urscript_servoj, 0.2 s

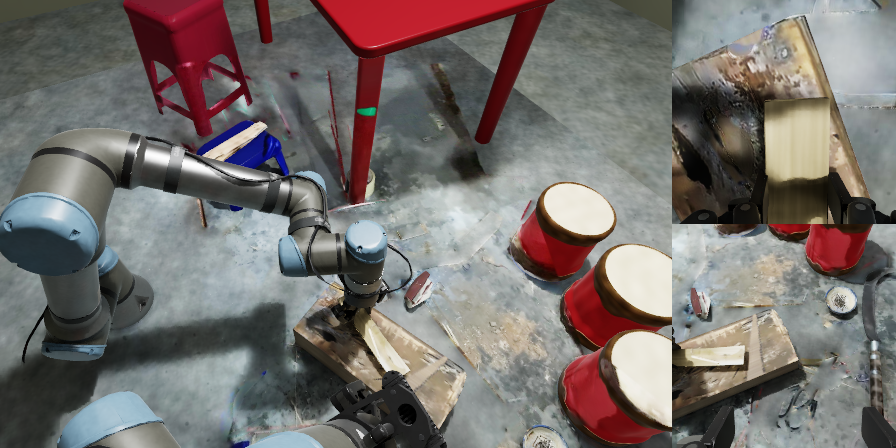R joints -72 -54 -111 -77 83 15, 378 -358 433, 51 2 -86, 2 -100 -1, 88. L joints -115 -112 -92 -65 89 -118, 502 -80 131, 0 1 -100, 100 5 0, 44. Camera 260 -400 1034, 29 51 -81, 87 -49 0
servoj([-1.2585, -0.9430, -1.9315, -1.3443, 1.4512, 0.2632]) # right
rq_move(0) # right
servoj([-2.0089, -1.9624, -1.6126, -1.1390, 1.5512, -2.0564]) # left
rq_move(128) # left

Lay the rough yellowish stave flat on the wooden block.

servoj([-1.9803, -1.8870, -1.7282, -1.0913, 1.5439, -2.2947]) # left
rq_move(247) # left
